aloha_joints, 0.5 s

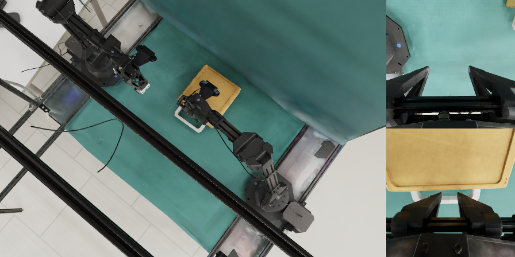R joints -9 28 -6 1 68 80, 70 -6 80, -1 -1 -100, 2 -100 1, 26. L joints 0 -26 40 0 75 -88, 0 254 179, -1 -1 -100, -2 -100 1, 65. Camera -223 -231 1509, 17 13 -98, 63 -78 0
[0.002, -0.446, 0.701, -0.006, 1.305, -1.540, 0.99, -0.161, 0.490, -0.098, 0.018, 1.184, 1.390, 0.39]

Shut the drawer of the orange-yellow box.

[0.002, -0.446, 0.701, -0.006, 1.305, -1.540, 0.99, -0.084, 0.265, 0.102, 0.013, 1.219, 1.469, 1.00]
